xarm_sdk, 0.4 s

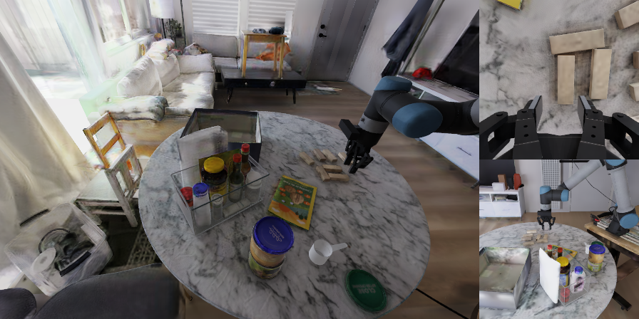R 512 -275 80, 0 0 -100, 74 -67 0, 40. Camera 359 396 516, 59 -51 -63, -62 -78 6
arm.set_servo_cartesian([511.8, -275.0, 79.9, -180.0, 0.1, 48.1])
arm.set_gripper_position(401)

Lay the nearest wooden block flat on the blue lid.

arm.set_servo_cartesian([514.6, -282.3, 75.1, -179.8, 0.2, 48.1])
arm.set_gripper_position(397)
